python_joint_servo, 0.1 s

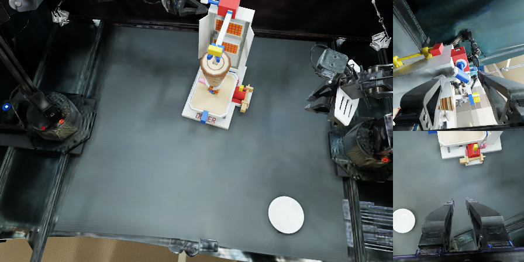R joints 0 -46 45 -12 60 24, 33 -234 211, 18 50 -85, 94 -33 0, 19. L joints 56 9 18 -101 68 42, 250 47 296, -21 -98 0, -23 5 97, 53. Camera -305 21 802, 38 2 -93, 9 -100 1
right.servo_j([-0.003, -0.795, 0.787, -0.207, 1.044, 0.418])
right.gripper.move(0.019)
left.servo_j([0.974, 0.152, 0.318, -1.755, 1.192, 0.737])
left.gripper.move(0.053)

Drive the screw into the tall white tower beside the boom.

right.gripper.move(0.020)
left.servo_j([0.977, 0.157, 0.324, -1.758, 1.190, 0.251])
left.gripper.move(0.054)
